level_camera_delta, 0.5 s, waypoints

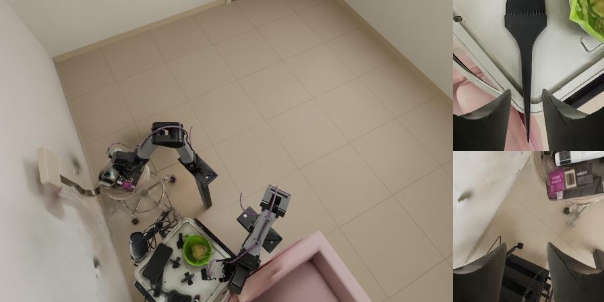R -539 1318 474, -66 75 1, 40 33 86, 45. L -2 1280 10, -58 81 -10, -19 -1 98, 34. Camera 1342, 0 91 42, 100 0 0

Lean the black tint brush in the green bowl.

R559413441541437521499 L499500500500500500499
